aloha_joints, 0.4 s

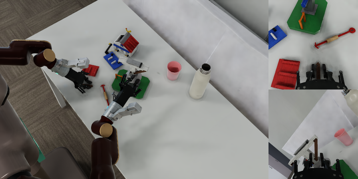R joints 37 27 -74 -88 85 -42 -14, 545 -5 155, 93 35 12, 32 -62 -71, 22. L joints -8 57 30 -113 -42 45 -10, 402 174 15, 47 -44 -77, -69 -72 -1, 22. Camera 154 -519 1218, 30 39 -87, 80 -60 0
[-0.138, 0.988, 0.522, -1.977, -0.737, 0.780, -0.168, 0.33, 0.638, 0.470, -1.289, -1.542, 1.482, -0.733, -0.250, 0.33]

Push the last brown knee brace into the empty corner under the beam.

[-0.079, 1.063, 0.450, -2.045, -0.800, 0.782, -0.158, 0.35, 0.671, 0.560, -1.307, -1.543, 1.503, -0.619, -0.120, 0.35]
